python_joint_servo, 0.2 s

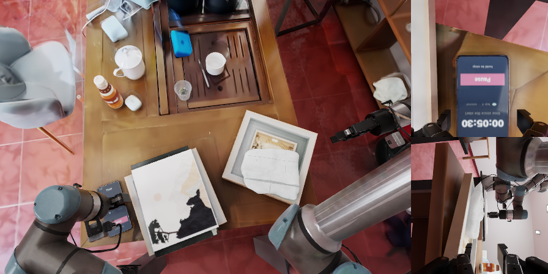R joints 34 -50 93 -52 -67 -85, 383 -448 95, -19 97 -14, 0 14 99, 38. L joints 58 -110 156 -135 -90 -47, 263 294 29, 0 0 -100, -25 97 0, 87. Camera 201 0 851, 30 -4 -95, -13 -99 0
right.servo_j([0.597, -0.865, 1.617, -0.903, -1.172, -1.485])
right.gripper.move(0.038)
left.servo_j([1.008, -1.923, 2.715, -2.362, -1.576, -0.812])
left.gripper.move(0.087)

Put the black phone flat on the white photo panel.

left.servo_j([1.008, -1.893, 2.728, -2.405, -1.576, -0.813])
left.gripper.move(0.088)
